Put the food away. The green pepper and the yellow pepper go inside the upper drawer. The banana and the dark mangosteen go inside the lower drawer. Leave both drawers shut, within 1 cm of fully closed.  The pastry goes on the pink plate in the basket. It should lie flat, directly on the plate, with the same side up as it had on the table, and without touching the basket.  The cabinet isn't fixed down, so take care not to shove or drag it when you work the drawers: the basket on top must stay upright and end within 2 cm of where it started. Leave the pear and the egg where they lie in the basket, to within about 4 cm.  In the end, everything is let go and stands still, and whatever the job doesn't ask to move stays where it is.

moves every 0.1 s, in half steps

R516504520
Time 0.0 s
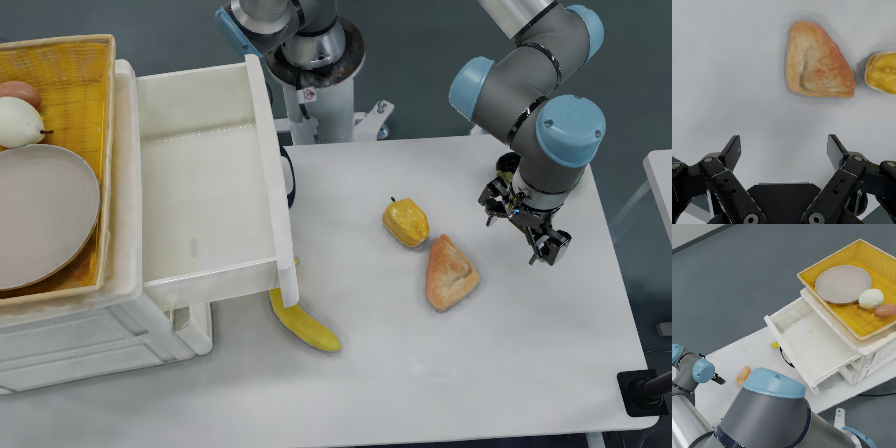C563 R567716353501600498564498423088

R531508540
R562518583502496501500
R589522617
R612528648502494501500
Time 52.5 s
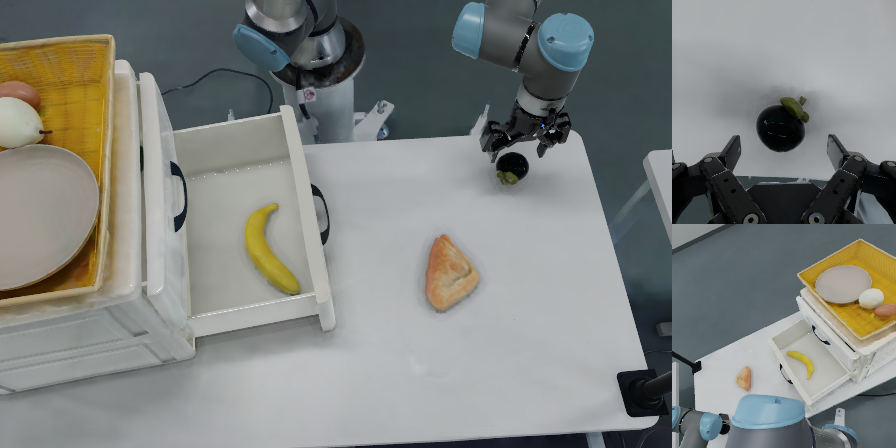C563 R579731406500600501599500510088

R508504503
R504500501
hold
hold
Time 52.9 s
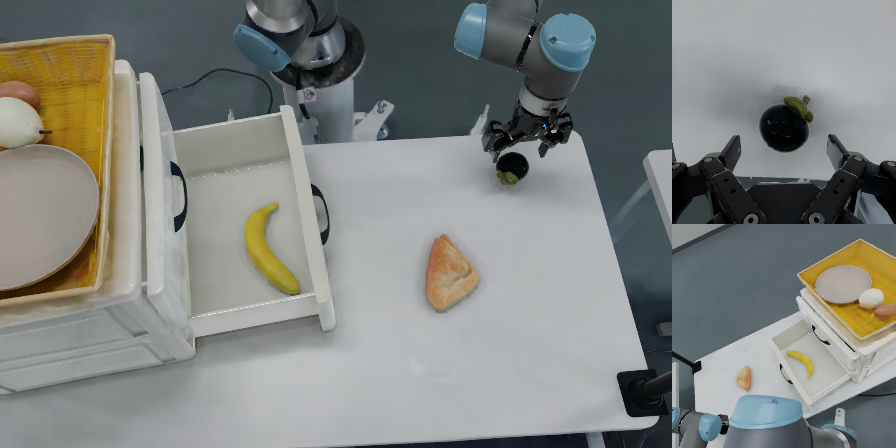C563 R580732406500600501600500510088

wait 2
R498520499
R497544501
R497562501
R495576502
R497568501
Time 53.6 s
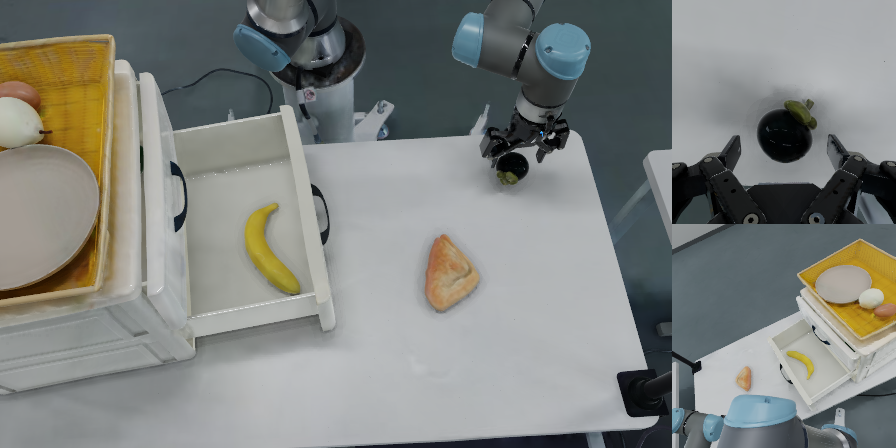C563 R580738406500600500600500510088

R497558501
R498544499
R499532497
R499522497500498500460
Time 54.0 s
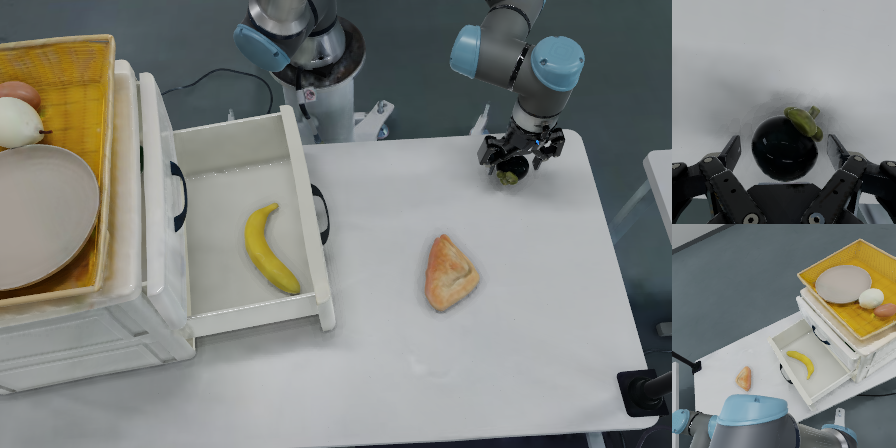C563 R580743406500600500600500510088

R498514499500498500460
R497508501500500500460
R497506501
R497504503500500500460
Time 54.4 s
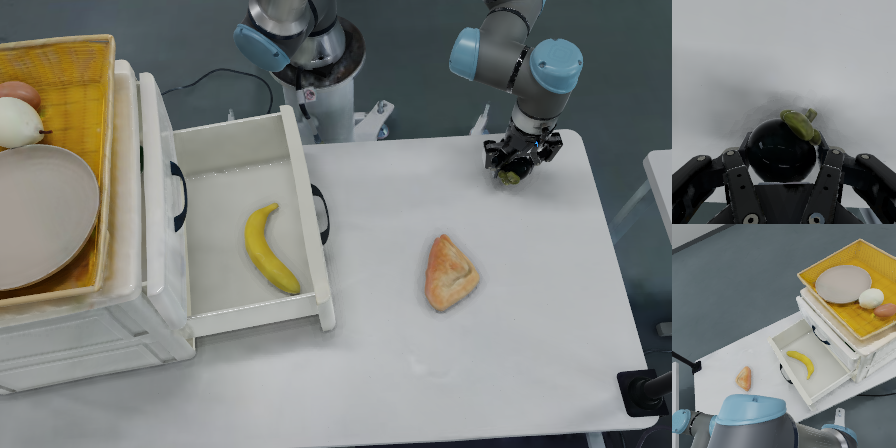C563 R580744406501600500599499510062

R497504503500500500460
R494490504502500501460
R494474504501500503460
R494442504501500503460
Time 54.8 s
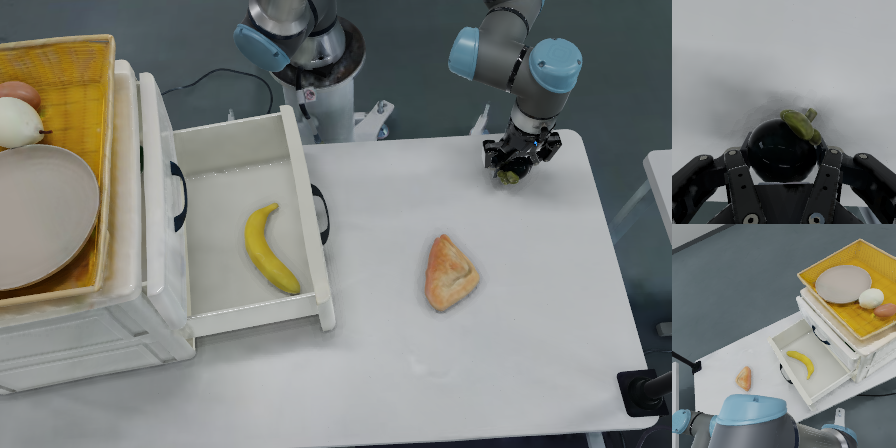C563 R579744406500600501599500510061

R499412502
R503402499
R503406499
R503430499
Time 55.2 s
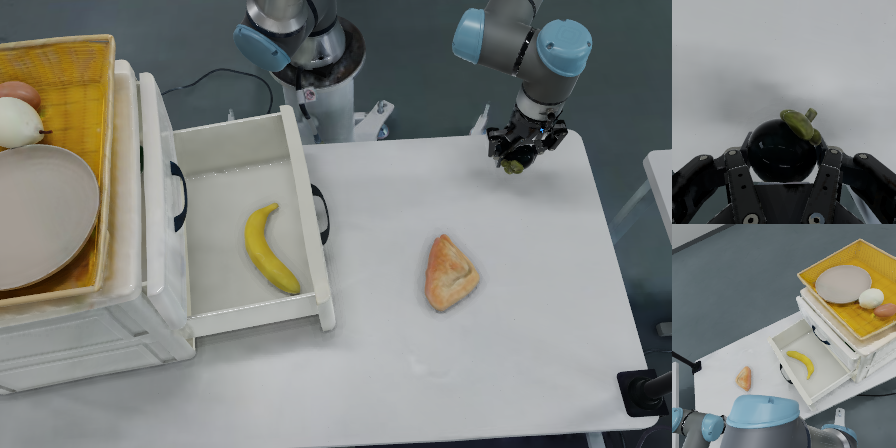C563 R579735406499600501599500510061

R502454501
R502472501
R502484501
R502490501
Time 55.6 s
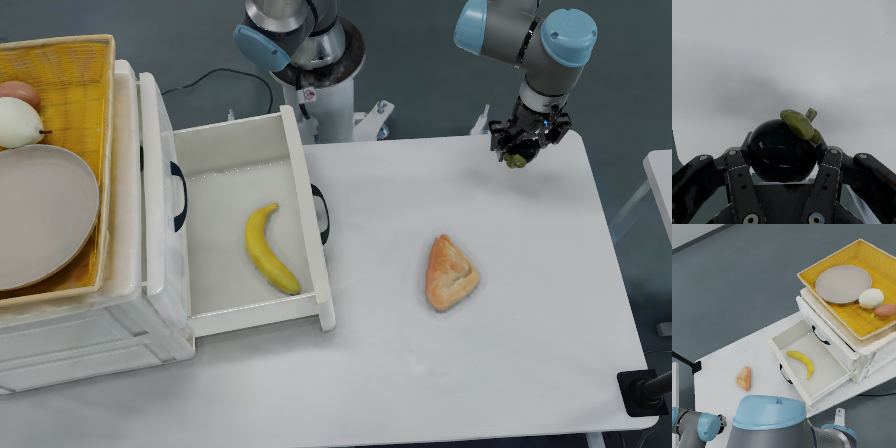C563 R579730406499600501599500510061

R502492501
R502494501
hold
hold
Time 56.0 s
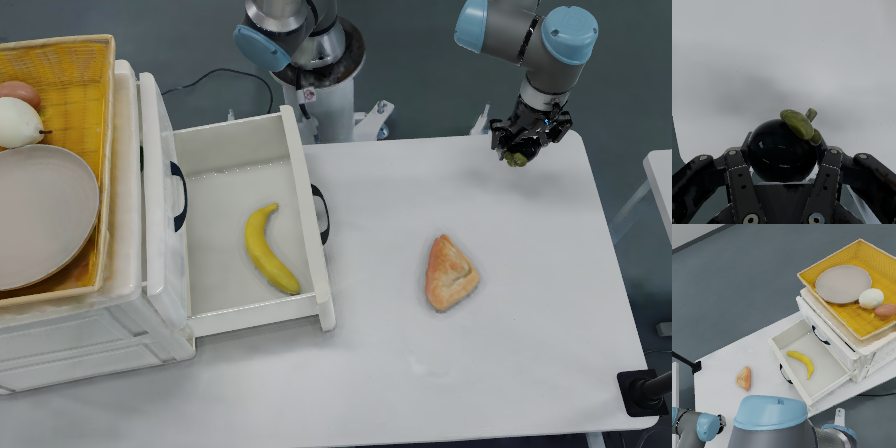C563 R580729406500600501599500510061

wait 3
R482484496
R466466495
R419446489
R376430487501500498490
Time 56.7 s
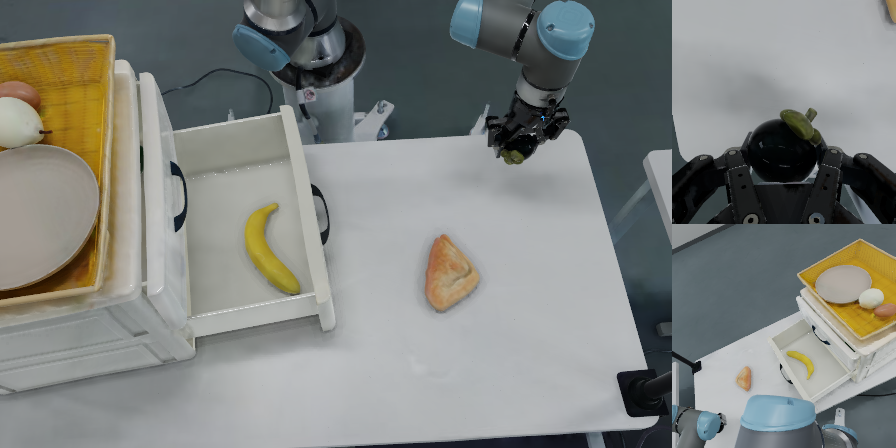C563 R576725406500600500600500510061

R336424484
R308420480
R291422479501500496490
R283424478
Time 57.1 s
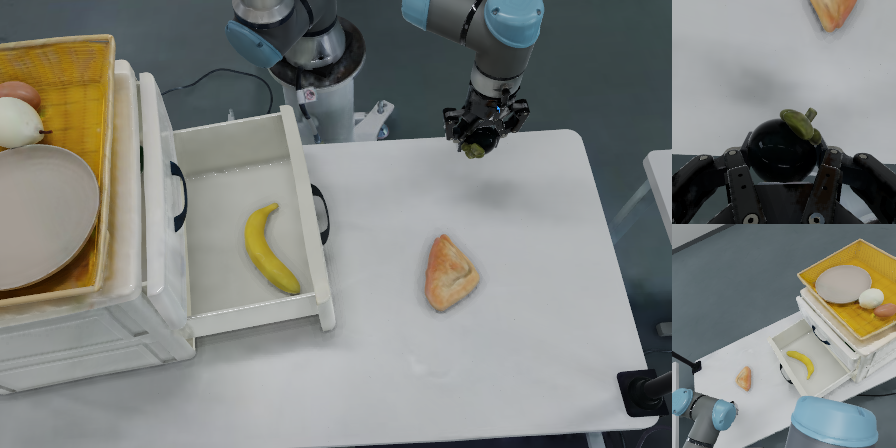C563 R554715403501600501600499510061

R277428478
R274432479501500496490
R272436481
R271440483
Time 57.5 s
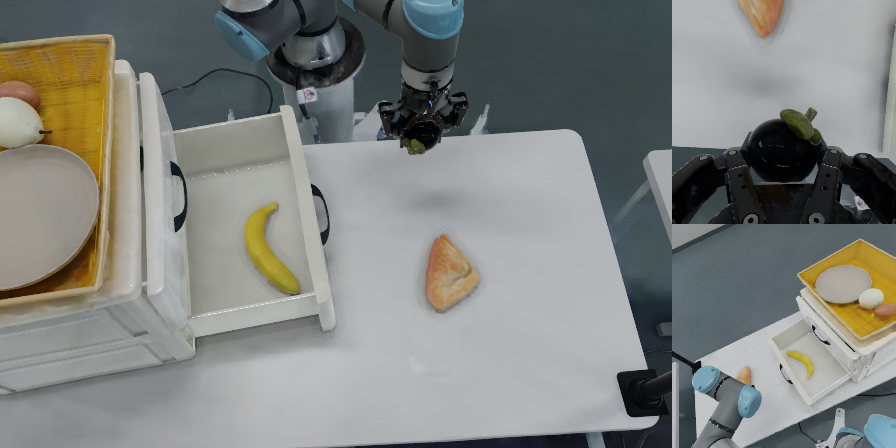C563 R531707400502600501599498510061

R271446483
R269450482501500496490
R267462483
R266472485
